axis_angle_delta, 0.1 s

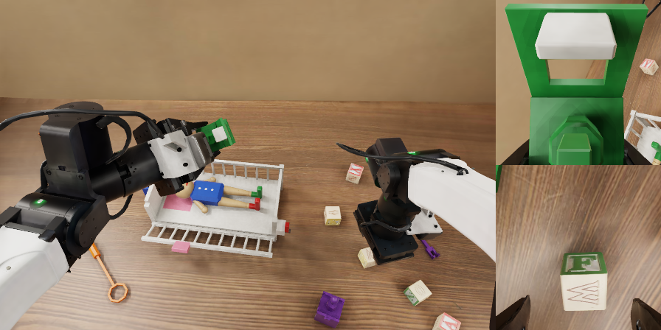R 307 -207 55, -1 0 -100, -96 -28 1, 59. L 361 92 295, 66 -71 -25, -66 -39 -64, 39. Camera 7 -5 703, 60 6 -80, 5 -100 -4

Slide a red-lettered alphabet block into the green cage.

right position: -0.6 -0.5 0.3; rotation: 0.24 -0.17 0.96 0.9; gripper: 6.0
left position: 0.0 0.0 0.0; rotation: -0.24 -0.75 0.61 0.1; gripper: 2.7
